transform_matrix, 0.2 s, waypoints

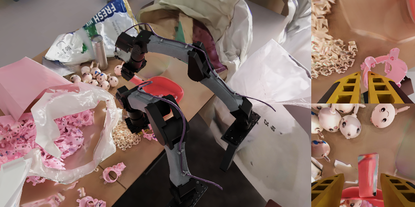R 531 -79 106, 28 7 -96, 9 -100 -5, 54. L 309 95 51, -9 -14 -99, -48 -86 16, 6. Camera -165 580 1137, 39 -46 -80, -77 -64 0
right matrix: 0.957 0.086 0.279 0.531 0.069 -0.995 0.069 -0.079 0.283 -0.047 -0.958 0.106; gripper: 0.054
left matrix: 0.872 -0.482 -0.089 0.309 -0.490 -0.861 -0.138 0.095 -0.010 0.164 -0.986 0.051; gripper: 0.006

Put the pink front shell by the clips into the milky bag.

right matrix: 0.958 0.075 0.276 0.526 0.056 -0.996 0.074 -0.082 0.281 -0.055 -0.958 0.120
left matrix: 0.876 -0.477 -0.070 0.307 -0.482 -0.866 -0.131 0.098 0.002 0.149 -0.989 0.117; gripper: 0.000
